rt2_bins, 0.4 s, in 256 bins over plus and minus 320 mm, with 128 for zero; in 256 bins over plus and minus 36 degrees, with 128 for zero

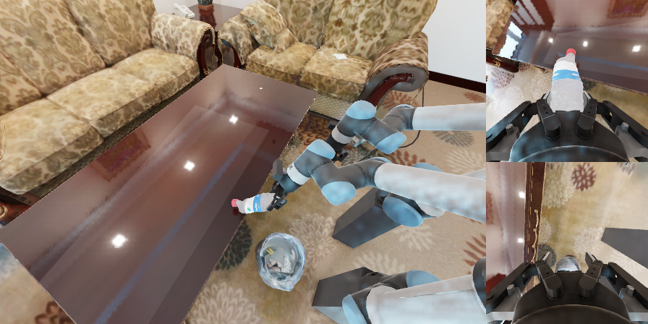R 360 -170 622, 12 2 -99, -97 -21 -12, 73. L 476 137 614, 31 42 -85, 33 -89 -31, 65. Camera 408 473 1297, 30 -52 -80, -86 -51 1

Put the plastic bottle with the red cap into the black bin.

0 128 128 128 128 128 128 37 111 133 126 131 141 126 180
